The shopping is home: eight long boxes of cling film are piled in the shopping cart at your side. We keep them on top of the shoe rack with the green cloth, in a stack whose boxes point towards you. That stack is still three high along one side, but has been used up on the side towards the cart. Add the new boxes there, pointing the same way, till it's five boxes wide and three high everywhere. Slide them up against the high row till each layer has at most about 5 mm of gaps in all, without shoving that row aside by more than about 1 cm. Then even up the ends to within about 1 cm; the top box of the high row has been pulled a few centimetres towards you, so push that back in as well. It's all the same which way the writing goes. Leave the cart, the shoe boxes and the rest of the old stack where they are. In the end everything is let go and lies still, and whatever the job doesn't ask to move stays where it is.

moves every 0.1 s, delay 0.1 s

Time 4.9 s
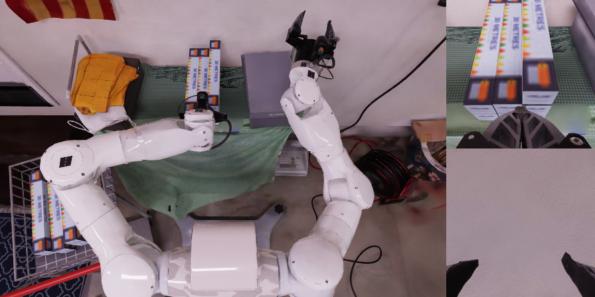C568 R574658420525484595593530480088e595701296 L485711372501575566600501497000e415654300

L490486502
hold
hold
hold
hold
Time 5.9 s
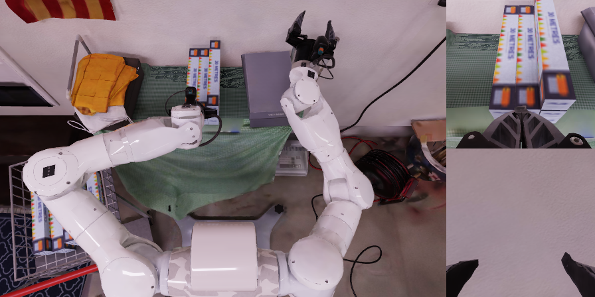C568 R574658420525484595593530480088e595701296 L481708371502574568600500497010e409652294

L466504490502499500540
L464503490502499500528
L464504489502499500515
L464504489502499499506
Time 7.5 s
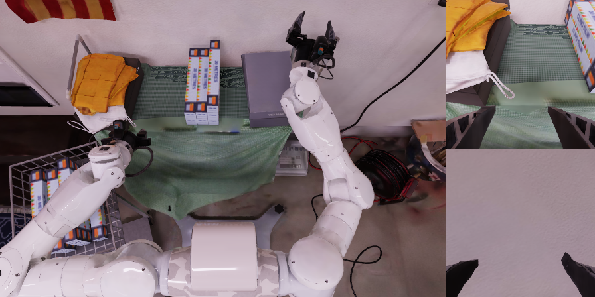C568 R574658420525484595593530480088e595701296 L427716352499568574600501500058e384679240

L467509481499496499500
L468509481499496499500
L469511479498495499500
L469511479498495499500
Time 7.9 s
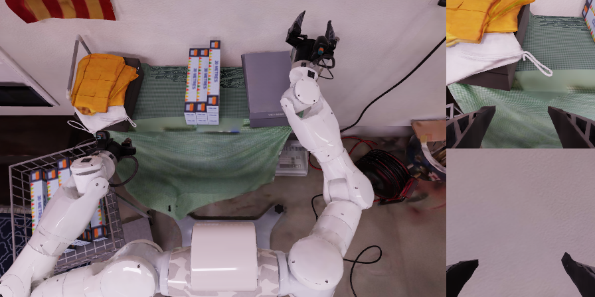C568 R574658420525484595593530480088e595701296 L415719344496569572600500505058e387685227

L470511479498495499500
L468511479497495499500e510499471
L468511479497495499500e510493472
L467513478497495500500
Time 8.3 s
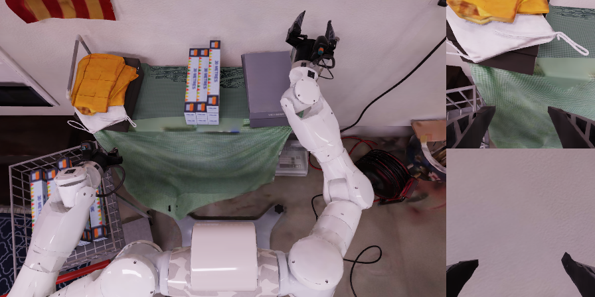C568 R574658420525484595593530480088e595701296 L406722337494571570600499509058e390688217

L468513478497495500500
L467511478497495500500e510488477
L468510479497495500500e509482479
L467513477496495500500
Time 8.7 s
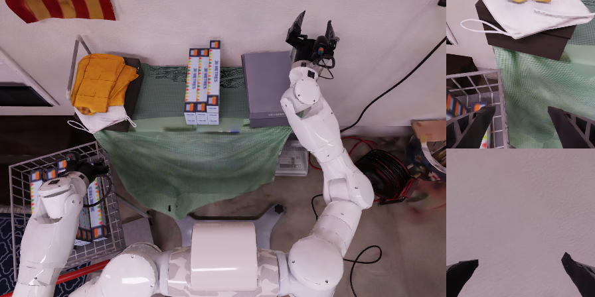C568 R574658420525484595593530480088e595701296 L392727328490574567599499515058e395685207

L468513477497495500500
L468511478497495500500e509480484
L469511478497495500500e507474486
L467513475496496501500
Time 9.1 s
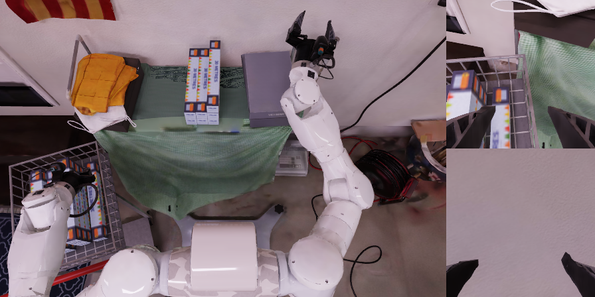C568 R574658420525484595593530480088e595701296 L381731320487576564598499521058e398680201

L468512476497496500500
L468512478498495500500
L469514479497496500500e503478496
L473515480497497500500e502476499
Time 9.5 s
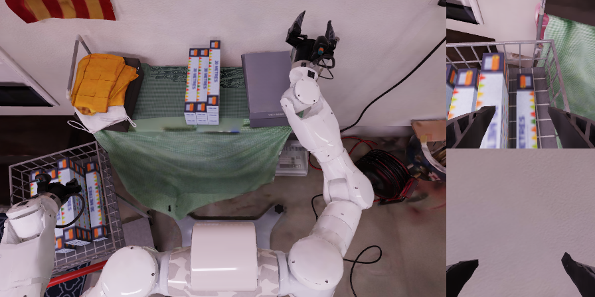C568 R574658420525484595593530480088e595701296 L369735312485577562597499525058e401675198

L481511484497497501500
L487511489
L488512492
L488513491
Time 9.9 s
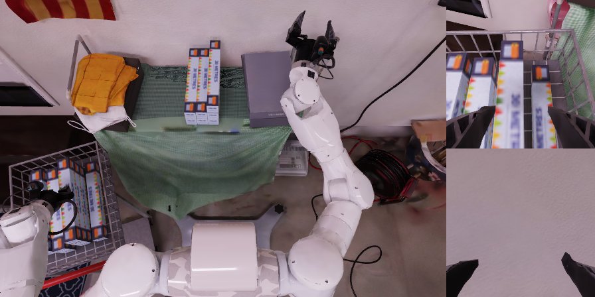C568 R574658420525484595593530480088e595701296 L363740308483578560596500527058e401670198

L490511492e499493502
L492509494e499493502
L493508494
L495506496
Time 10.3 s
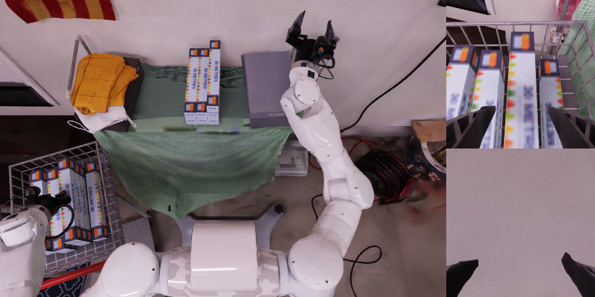C568 R574658420525484595593530480088e595701296 L360743305483578560596500528058e401669198

L495506497
L495506497
L495506497
L497504498
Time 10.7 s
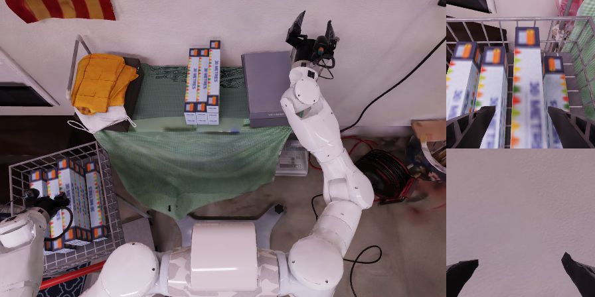C568 R574658420525484595593530480088e595701296 L358745304483578560596500528058e401669198

L499502499
hold
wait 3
L501508501
L503516502
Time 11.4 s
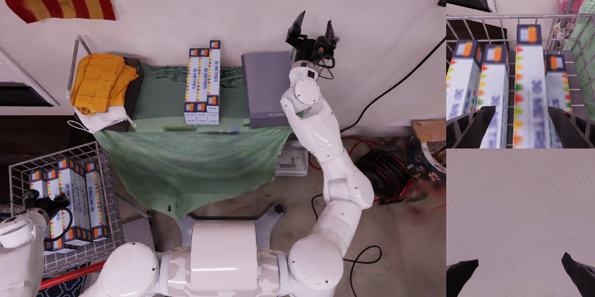C568 R574658420525484595593530480088e595701296 L358746304483578560596500528058e401669198

L503521502
L501519502
L500516502
L500513501
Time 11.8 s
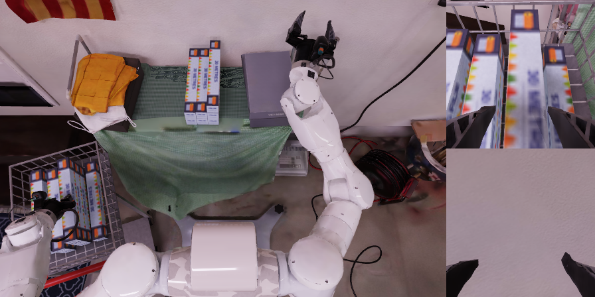C568 R574658420525484595593530480088e595701296 L360754304483579560596500527058e399670200

L499510501
L499508501
L498507501
L499506501
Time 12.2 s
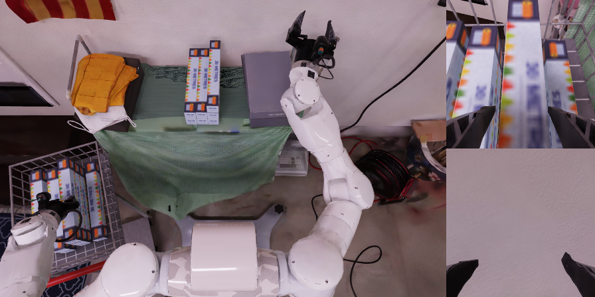C568 R574658420525484595593530480088e595701296 L360758305484579560596500527058e398671201

L498506501
L498506502499500500500
L498503501
hold
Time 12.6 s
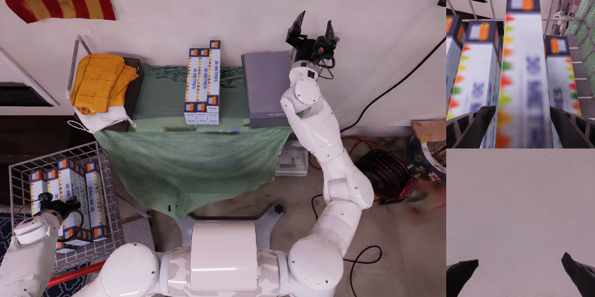C568 R574658420525484595593530480088e595701296 L360760305484579559596500527058e397672203

hold
hold
L499499501500499501460
L499499501500499501460
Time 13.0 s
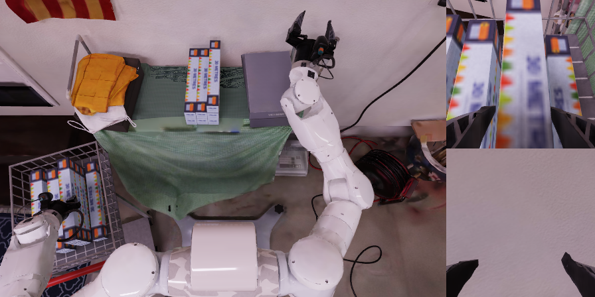C568 R574658420525484595593530480088e595701296 L360760305483579559596500527045e397672203

L500500500501500500460
L500500500501500500464
L500500500500500500465
L500499500500500500465
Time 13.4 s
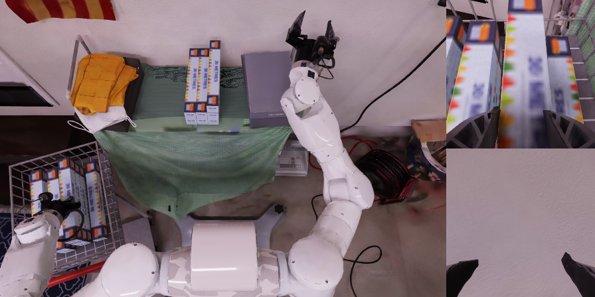C568 R574658420525484595593530480088e595701296 L360761305483579559596500527037e397672202

hold
L500491500
L500482500
L506462502501501500490
L512447503502503500490
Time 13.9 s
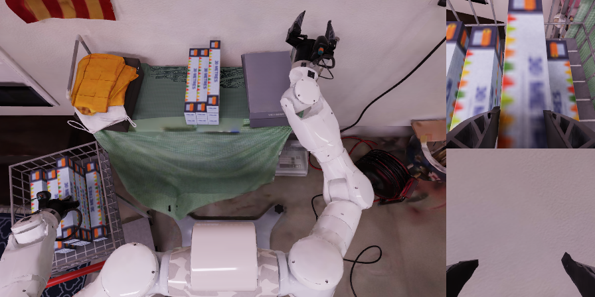C568 R574658420525484595593530480088e595701296 L361754305484580558596500527037e399671200

L526447509505506501490
L537456511507507501490
L547463513508509501490
L548464514508510501490
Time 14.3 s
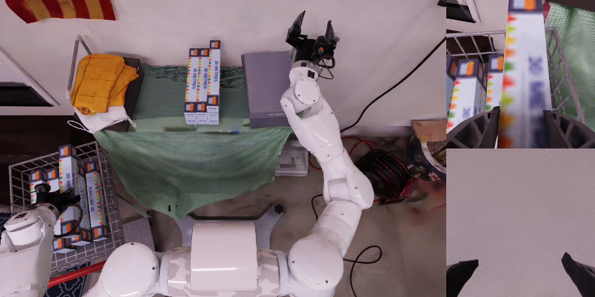C568 R574658420525484595593530480088e595701296 L373737309488575565598499519037e404669195

L549464515508510501490
L548463515509509501490
L547464514509509501490
L546464514508509502490e506501495
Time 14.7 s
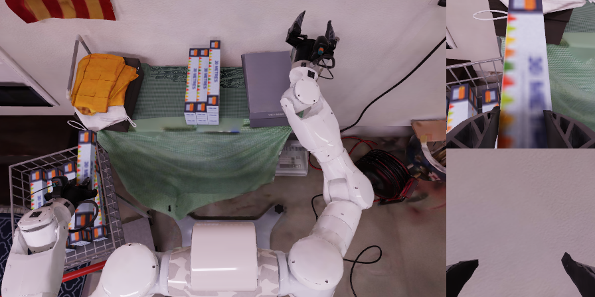C568 R574658420525484595593530480088e595701296 L395721316499566575600499503037e408669191

L527478509505505502490e502499498
L507493503
L497499499
L498499499
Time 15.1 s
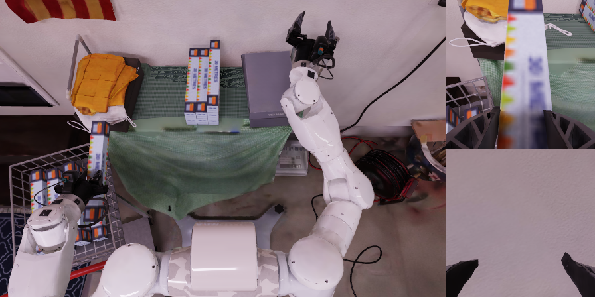C568 R574658420525484595593530480088e595701296 L402716318502563578600500498037e409669190

hold
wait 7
L506498508
L512496516
L521493524
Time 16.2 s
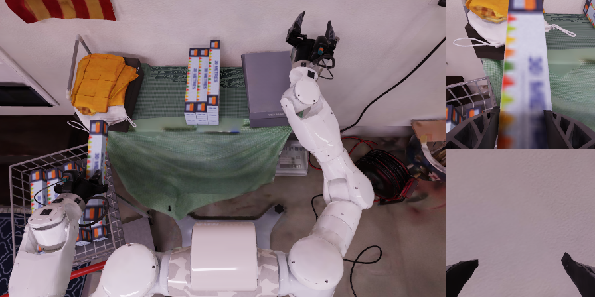C568 R574658420525484595593530480088e595701296 L403716319500563577600500500037e407670192

L525491528
L527491530
L527492530501503500490
L527492531
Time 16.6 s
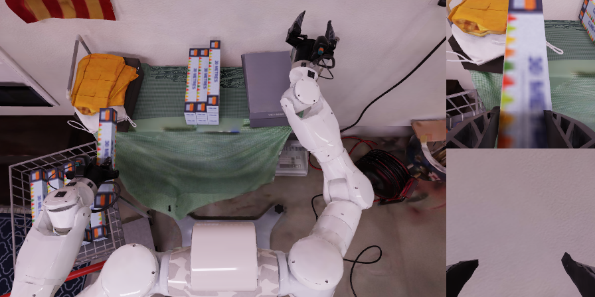C568 R574658420525484595593530480088e595701296 L412713331500564577600500500037e396671205

L525491531
L525492532499502500490
L524493533
L524494533
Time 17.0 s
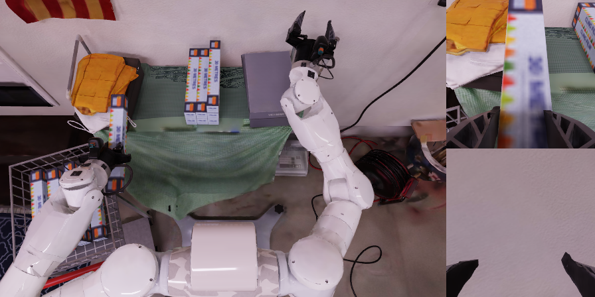C568 R574658420525484595593530480088e595701296 L420710343500564577600500500037e388672223

L523496533498502500490
L522497534497502500490
L522496535498502500490
L522498534497502500490
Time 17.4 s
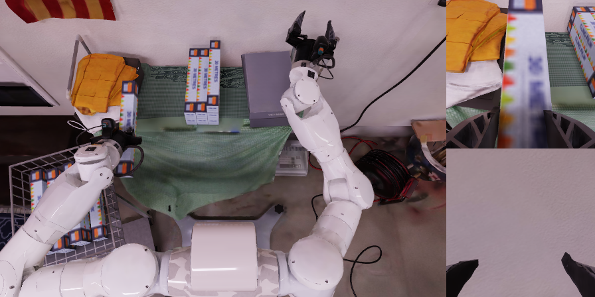C568 R574658420525484595593530480088e595701296 L427709356500567574600500499037e384673243

L521499535496501500490
L519498535497501500490
L519497536497502500490
L517498536496501500490
